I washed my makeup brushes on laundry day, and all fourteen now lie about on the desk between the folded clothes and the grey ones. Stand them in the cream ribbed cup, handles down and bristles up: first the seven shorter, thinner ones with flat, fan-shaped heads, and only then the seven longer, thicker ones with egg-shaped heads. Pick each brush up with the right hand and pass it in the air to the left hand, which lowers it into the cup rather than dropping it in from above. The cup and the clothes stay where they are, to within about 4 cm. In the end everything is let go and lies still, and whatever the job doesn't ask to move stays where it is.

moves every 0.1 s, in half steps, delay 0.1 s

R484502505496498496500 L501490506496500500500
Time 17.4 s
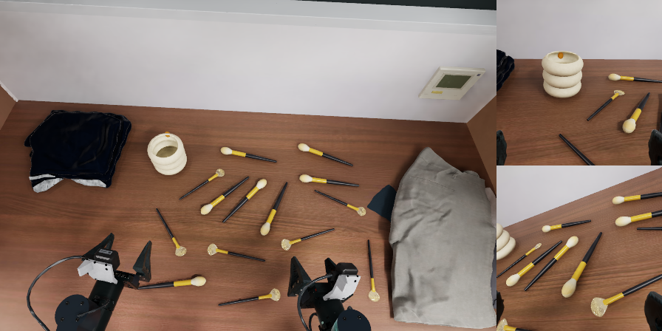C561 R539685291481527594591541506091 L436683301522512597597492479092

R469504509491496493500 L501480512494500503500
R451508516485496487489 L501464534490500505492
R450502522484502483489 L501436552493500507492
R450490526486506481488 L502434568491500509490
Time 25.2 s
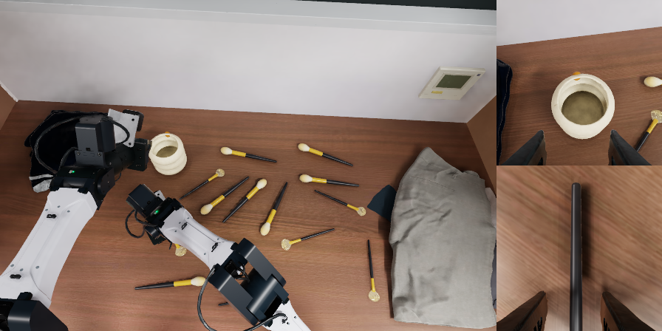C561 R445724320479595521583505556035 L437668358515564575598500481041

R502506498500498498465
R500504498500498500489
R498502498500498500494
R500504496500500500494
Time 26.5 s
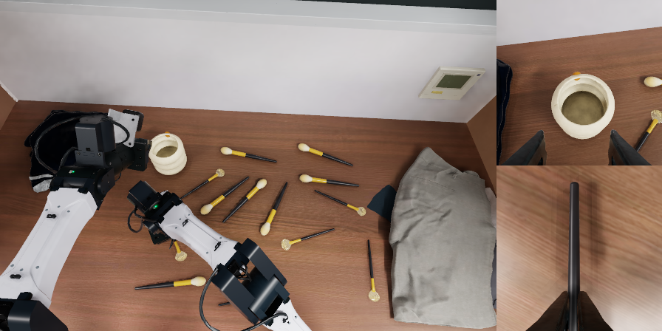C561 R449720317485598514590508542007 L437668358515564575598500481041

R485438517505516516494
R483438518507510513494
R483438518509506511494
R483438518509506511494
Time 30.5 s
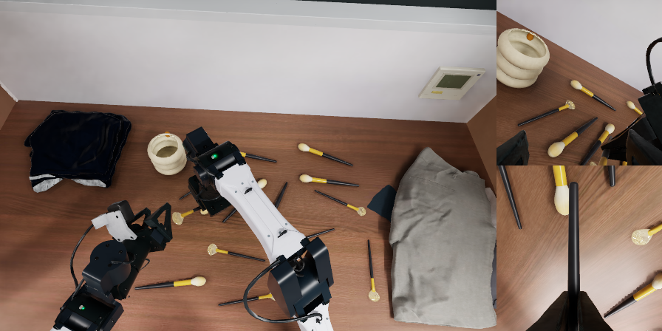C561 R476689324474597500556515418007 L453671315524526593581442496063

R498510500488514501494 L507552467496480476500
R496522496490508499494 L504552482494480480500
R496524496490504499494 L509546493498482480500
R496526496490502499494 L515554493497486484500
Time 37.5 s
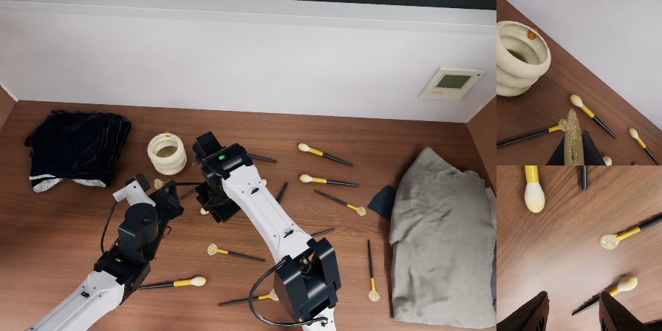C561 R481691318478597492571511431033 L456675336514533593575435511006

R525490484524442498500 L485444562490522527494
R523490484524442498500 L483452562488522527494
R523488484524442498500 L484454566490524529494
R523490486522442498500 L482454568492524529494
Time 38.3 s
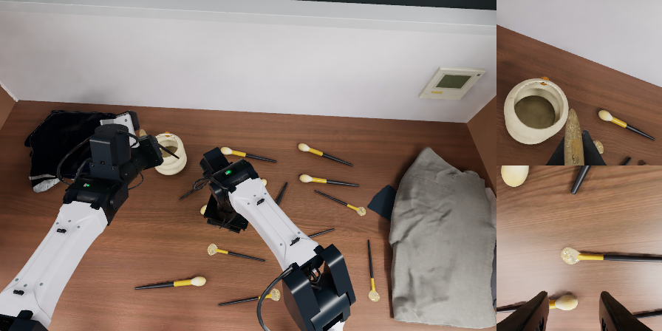C561 R488698312484598492596514478033 L445663358516556582593463507006

R517492482520440498500 L488476565490528527494
R517494482520440498500 L499480556488528527494
R517494482520440498500 L506488550488530527494
R517494482520438498500 L507492552490530527494
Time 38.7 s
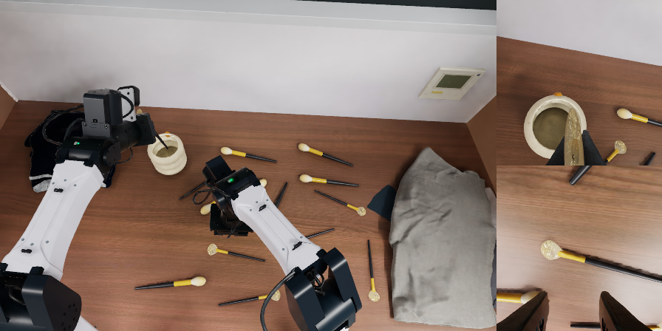C561 R491701309487599493599514505033 L442661369517567573597477498006

R517494482518438498500 L497514556488528527494
R517494482518438496500 L489534559488528527494
R515496485516440497500 L490558547490524521494
R515496485516440499500 L497574532493520517494
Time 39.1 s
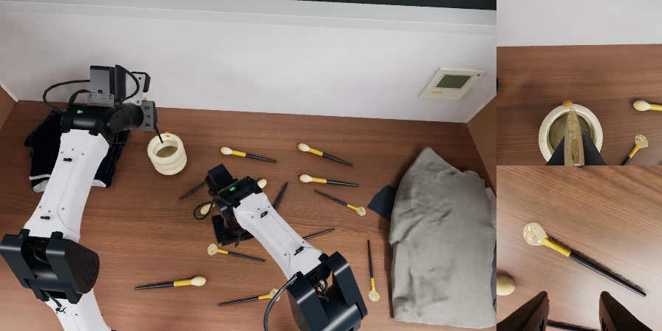C561 R493704306490599493594512533033 L441664377516575564599491486006

R515498485516440499500 L501578514495514508494
R515498485516438499500 L503582506498508504494
R513498487516438499500 L501600494494504501494
R511500487514438499500 L499602488492502499494
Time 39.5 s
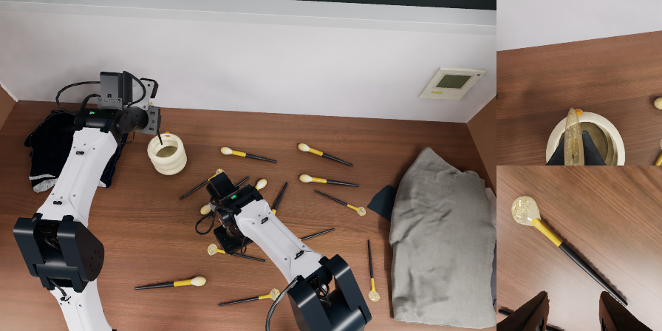C561 R496707303493600494581509557033 L440676382516576563598496479006

R511504489514438497500 L499586488
R509506489514438497500 L499578490
R509506491512438497500 L501566490
R509504491512440497500 L501556488
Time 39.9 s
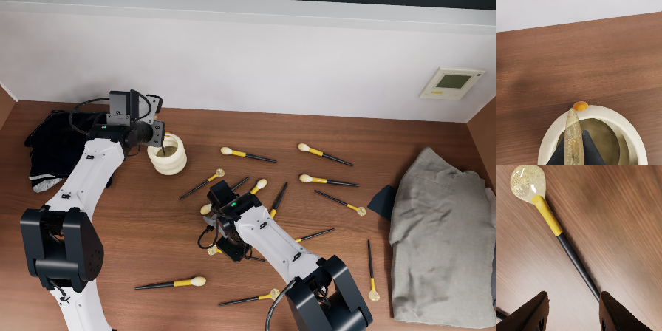C561 R498712301497600494562507578033 L440689381516576562598497479006

R506506495512440499500 L501540490
R506510495510438497500 L503532490
R504516496508442497500 L503524492
R504522496508448497500 L503524492
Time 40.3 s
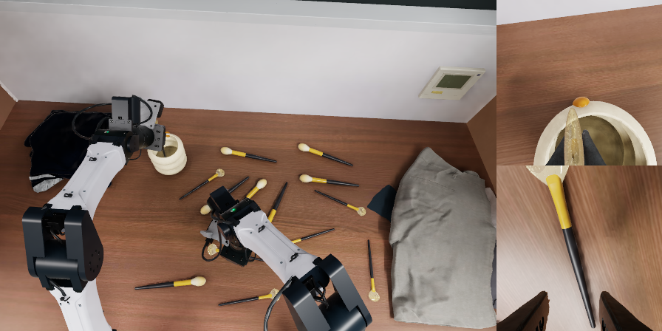C561 R499715300499600496539504592033 L440692381516576562598497479006

R504518496506462497500 L503524492
R506522495504476498500 L503524492
R502524496502486498500 L503520494
R503526494500492498500 L502512496
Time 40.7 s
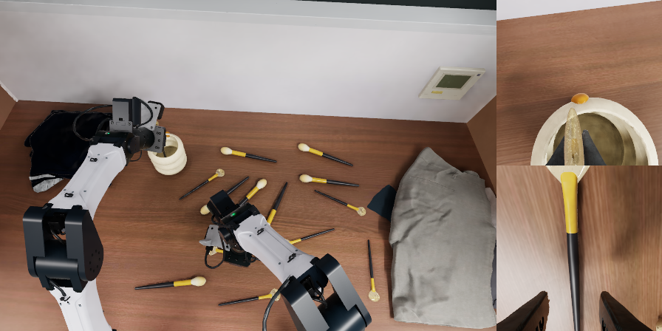C561 R499718301499600499523502597033 L440694380517577561598496478006

R503526494500494498500 L502508498
R503524494500494498500 L500506500
R503518494 L500502500
R503518494
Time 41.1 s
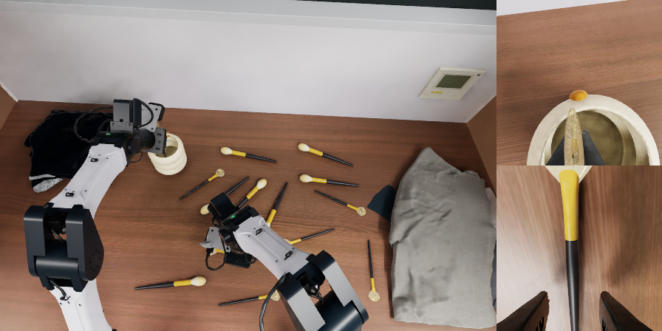C561 R499721300499600499522502598033 L440695380517578561597496478006

R503520494
R503520494
R503514494
R503508494
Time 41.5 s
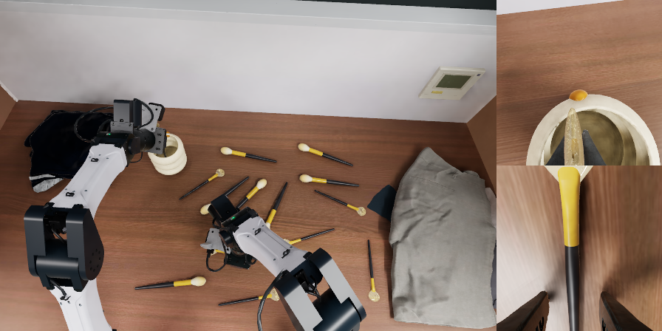C561 R499724300499600498521502598033 L440695380517578561598495478006

R504506496
R504506496
R504506496
R502504496
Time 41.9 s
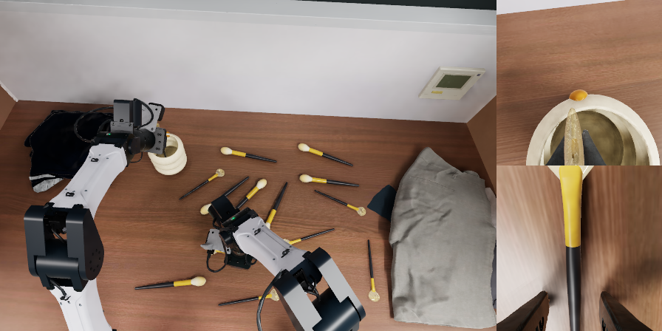C561 R499724300499600498521502598033 L440695380517578561598495479006

R502502496
R502502496
R502502496
R502502496
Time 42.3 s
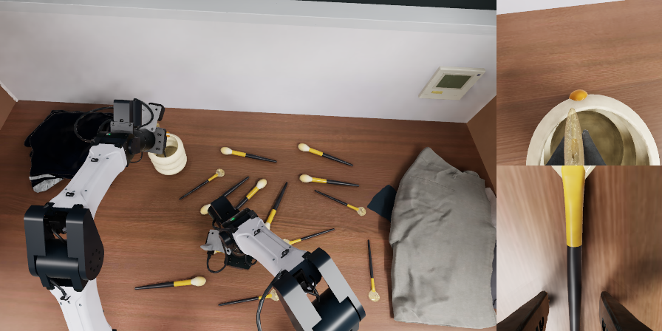C561 R499724300500600499520501598033 L440695380517578561598495479006

R502502496
R502502496
R502502496
R502502496
R502502496
R502504496500500500467 L500498500500500502516
R502504496500500500467 L500498500500500502516
R501504492498500500488 L498490496500500500512
R501502494498500500494 L497482492
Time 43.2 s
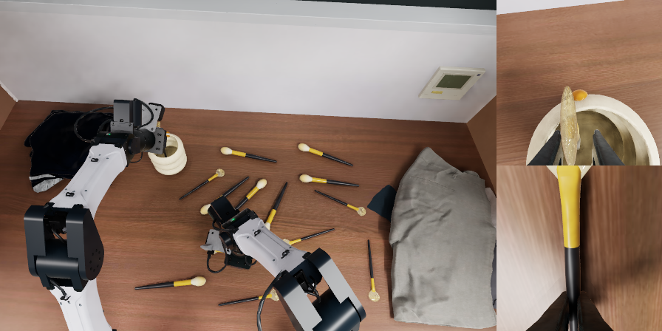C561 R499724301500600500519500598007 L440695380517578561598495479020

R501502494498500498494 L495464484
R501504494498500498494 L494444478
R502486496 L494418472507502491500
R502470496 L494394472513506483500
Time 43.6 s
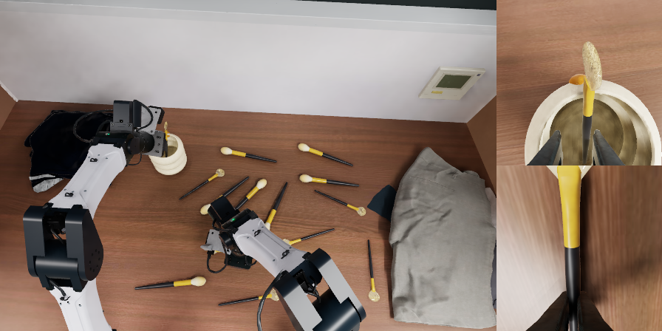C561 R499724301500600500519500598007 L439696377517580557598494479021

R494446505503504508494 L499388464514508477505
R482420522510506521494 L504398457512510473505
R469400537519510532494 L517416444508512471512
R458386546522512542494 L525426440505514469509
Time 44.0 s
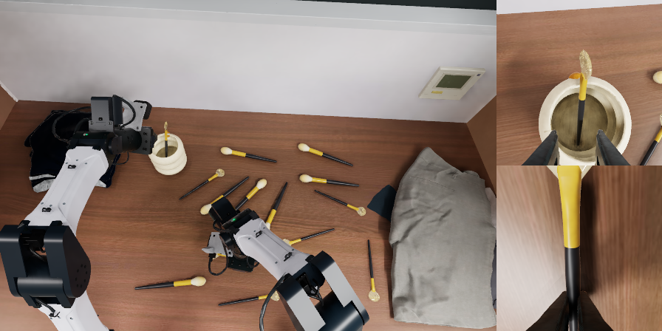C561 R500721298500600497519503598007 L437683372526576560596485477027

R457388554522514544494 L530436433505514469513
R455392558520516546494 L534442431505514469509
R447394565520516548494 L536448429505514469514
R446392567520516548494 L538452432507514469510
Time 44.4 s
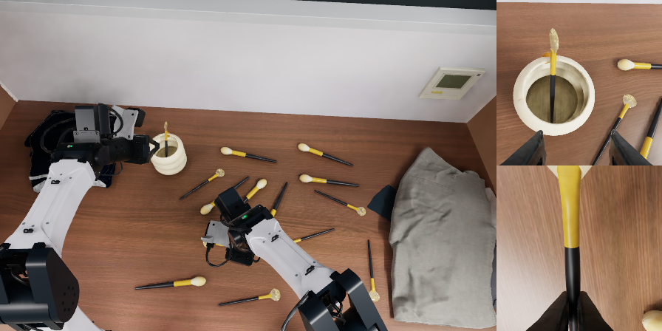C561 R496711302484599505524499597007 L440678361539572557592472472044

R442394569518514549494 L538454432507514469513
R442394571518514551494 L538456430505514469509
R442396573518514551494 L538458430505514469509
R442400571516514551494 L536458431505514469505
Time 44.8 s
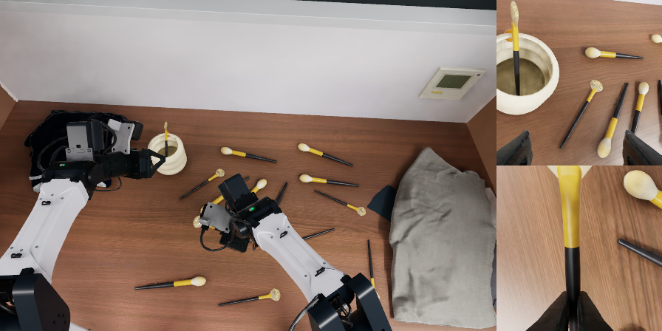C561 R489703311466593513530498595007 L445676350552566554585459468060

R442404571514514549494 L534460431505514467500
R442410571512514549494 L534462431505514467500
R442420573510512549494 L540466434503514470500
R442434573506512548494 L547470438503516470500
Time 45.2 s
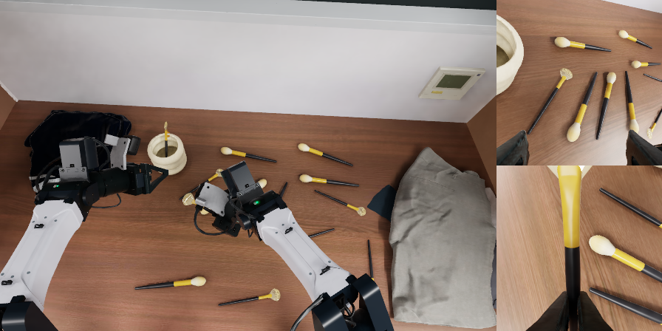C561 R481693321447582523536497593007 L449674340564557551577447464063

R449446565502510542494 L551480463504514472500
R455448558501508538494 L555492483502514474500
R470450543502506528494 L558500499498510480500
R483454530502506520494 L558508503497510486500
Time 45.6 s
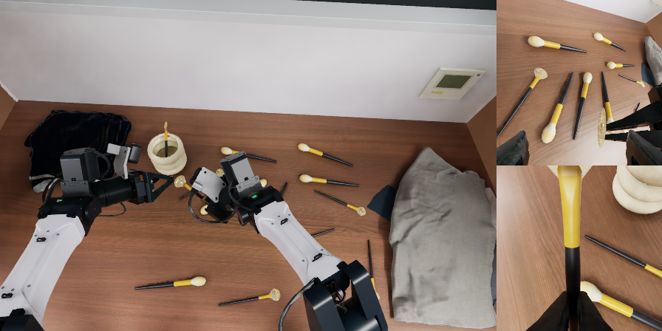C561 R474691329435571527540501592007 L454673336572548550568439460063

R490456523501504514494 L552514503493506493500
R492456523503504512494 L543516504494504495500
R494458523505502512494 L537510505
R494458525505502512494 L531510505
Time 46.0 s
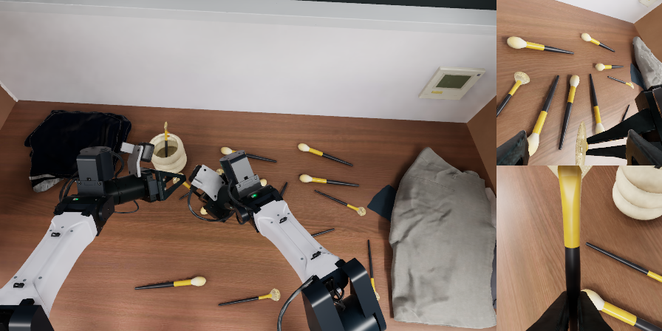C561 R473690330433569527541504591007 L461674338576545548564436458063

R496466518505502508494 L526510504
R497478512503502506494 L522510502
R496492504 L522508502498502500493
R498496502 L524506500498502502493
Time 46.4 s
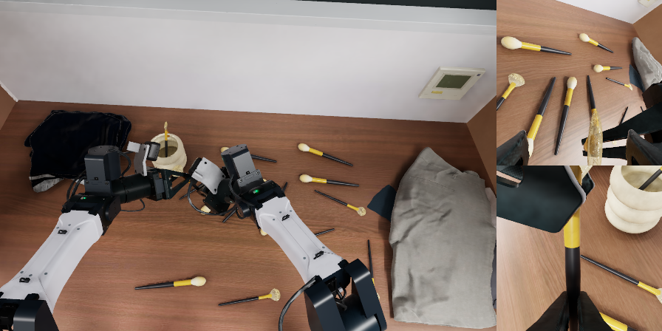C561 R472686332431566529542504591007 L464675339576544547564435459062

L524504500500502502495
L520500500
L514500501
L510502499
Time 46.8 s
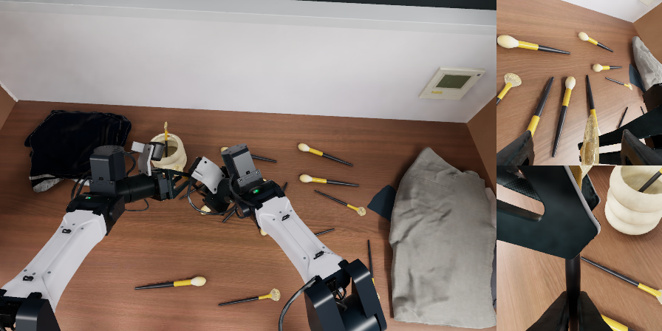C561 R472685333430566529542504591007 L466676339576545547564435459057

L510502499
L510502499
L510502499
L506502499
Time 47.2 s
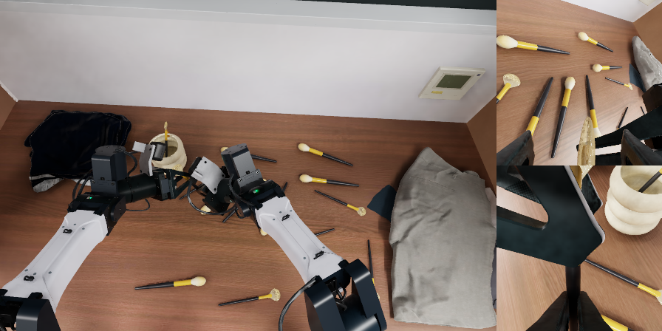C561 R472685333430566529542504591007 L467676339576545547564435459057

hold
hold
hold
L500500500500500500460
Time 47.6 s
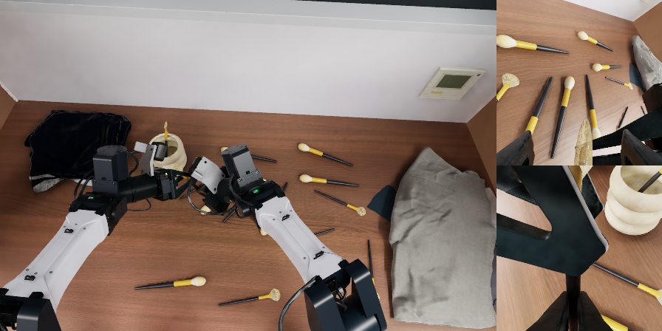C561 R472685333430566529542504591007 L467676339576545547564435458057

L502500500500500500460
L502500500500500500479
hold
hold
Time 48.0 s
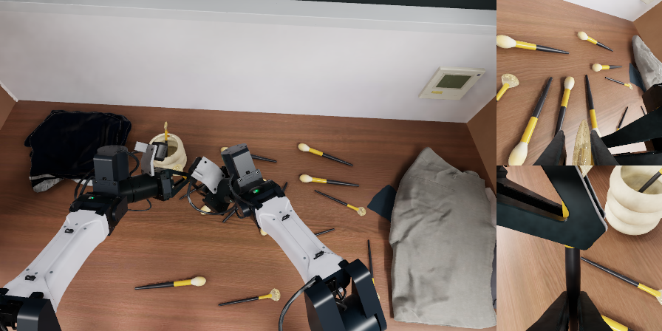C561 R472685333430566529542504591007 L467676339576545547564435458016

hold
hold
L500500500500500500485
L500502502500500500485
L498502502498498500494
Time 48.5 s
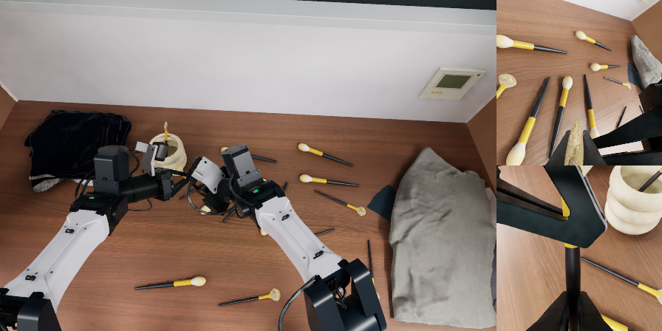C561 R472686333430566529542504591007 L468676339577545546563435458006

L496502502498498500494
R508492497500500500528 L489498509500498500494
R515486493500500500528 L483496516
R531476487500500500519 L475482530503496508494
R544464478 L466460543505492516494
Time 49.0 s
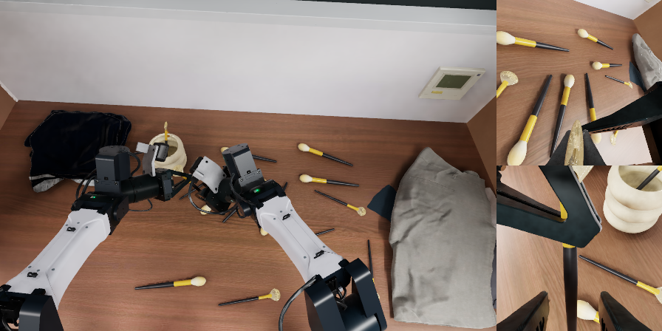C561 R473686333431566529543505590033 L467678339576547545564434461006

R555450467 L455434564516490525494
R561444459506494503500 L450424575523490530494
R564460448504494502500 L447428579523488534494
R566480446500492502500 L447434579519488538494
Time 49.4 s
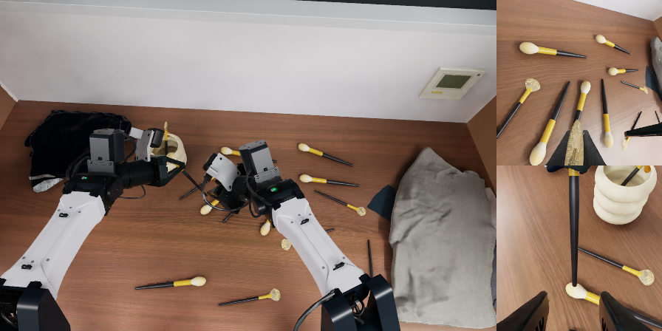C561 R481680332432566531545504589033 L463673345569554548572440464006

R556494449498492500500 L445438579517488539494
R548498454498492502500 L443440583520486540494
R527500460500492502500 L441448583518486541494
R511500465498492502500 L439454584516486541494
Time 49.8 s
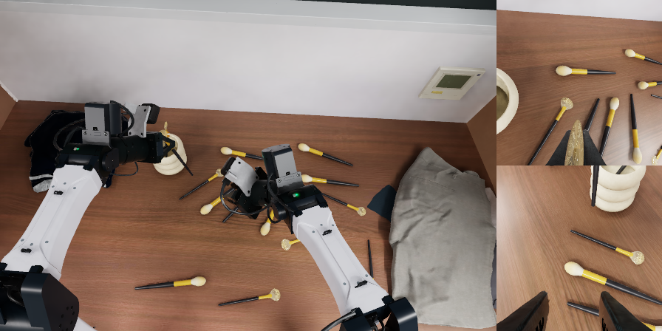C561 R491677328432566532545503589033 L456665358553565554585458468006

R501502470498492500500 L439460586514488543494
R502504472498494500500 L439466586514488543494
R502502474 L461472562514488543494
R502502474 L483478534512488541494
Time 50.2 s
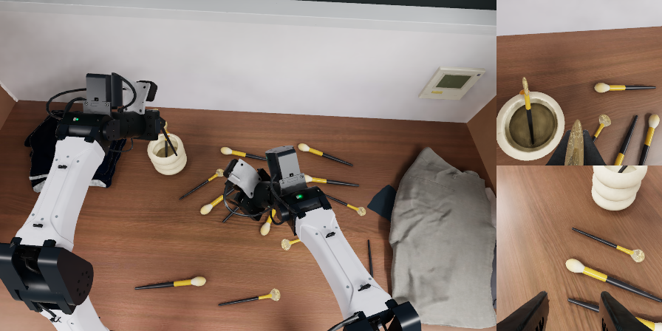C561 R492677327431566531544503590033 L450663369538572558592474472006

R500500480 L485496533507488540494
R499500486 L486512545507492540494
R499502492 L482542544505492534494
R499504494 L483564530502492528494
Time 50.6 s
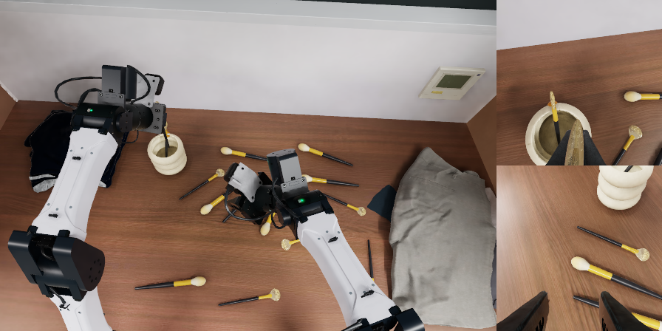C561 R492677325431565530542503591033 L447665377519576562597494478006

L491568513504496518494
L498580500501500512494
L499578492499502506494
L499556492
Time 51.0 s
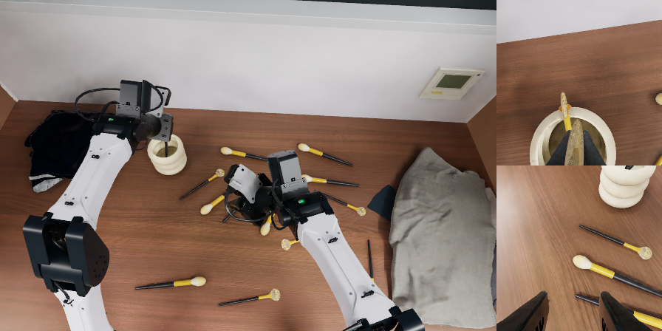C561 R492677324430566529542504591033 L446680380510577563598502481006

L501530494
L504518496504504504494
L504512498504504504494
L504510498
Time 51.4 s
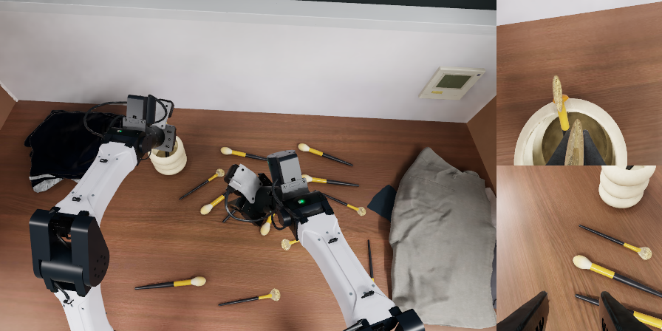C561 R492677324430566529542504591033 L445690379510578562598503481006

L504506498
L504506498
L504500498
L504500500
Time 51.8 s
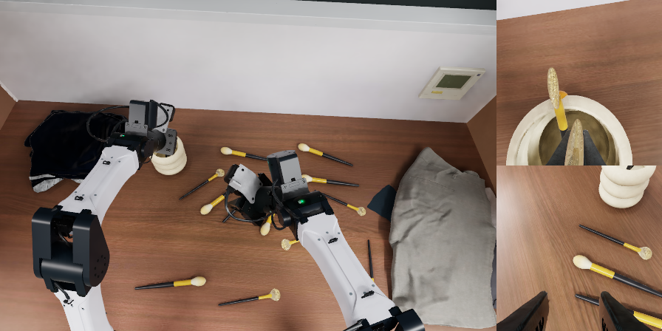C561 R492677324430566529542504591033 L445693379509578562598503481006

L506500501
L506506499
L506510497
L504506498
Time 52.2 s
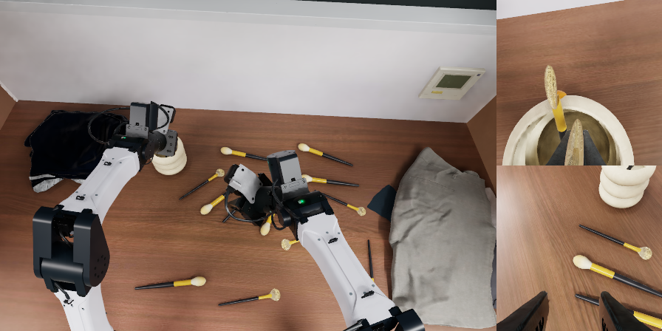C561 R492677324430566529542504591033 L445695379510577563598503481006

L504500500
L504498500
L504498500
L504498500
L504498500
L504498500
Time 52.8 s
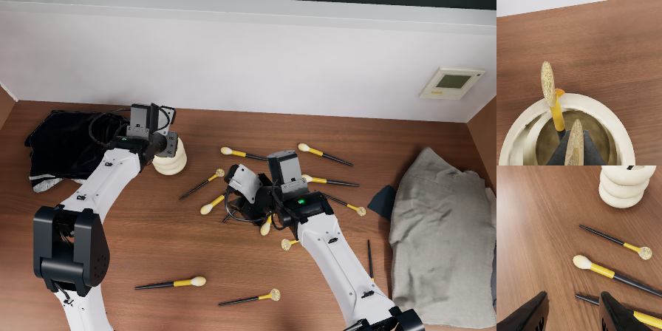C561 R492677324430566529542504591033 L446696379510577563598504481006

hold
hold
hold
hold
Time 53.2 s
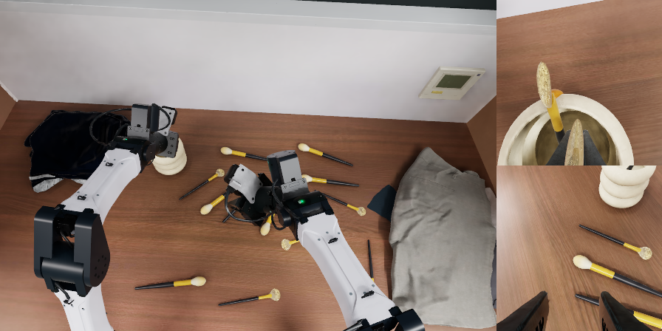C561 R492677324430566529542504591033 L446696379510577563598505479006

R493506507494508499500 L500496500500500498516
R485514511490516497500 L500496500500500498516
R476526520483530493500 L497486494502500500512
R466538529477540492500 L495478490
